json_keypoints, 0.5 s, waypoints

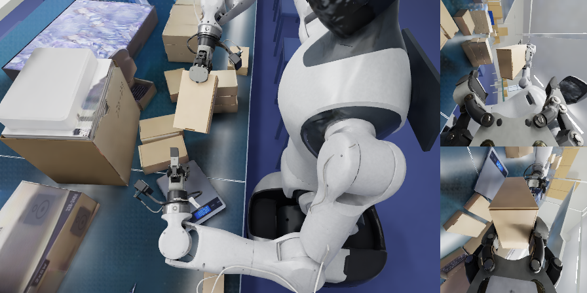R 375 -99 364, 9 81 -58, 3 58 81, 62. L 410 134 287, 17 -96 21, -3 21 98, 121. Camera 239 511 899, 7 -57 -82, -99 -11 0
{"right": {"points": [364.2, -196.3, 433.9, 373.6, -123.0, 331.0, 375.9, -75.5, 397.5]}, "left": {"points": [389.8, 249.3, 261.5, 407.9, 148.6, 355.8, 412.4, 119.0, 218.4]}}

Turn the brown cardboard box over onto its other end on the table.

{"right": {"points": [391.0, -204.7, 412.8, 405.0, -102.3, 348.4, 407.4, -86.9, 386.9]}, "left": {"points": [396.7, 221.9, 243.6, 416.5, 136.8, 351.8, 409.3, 85.2, 221.2]}}
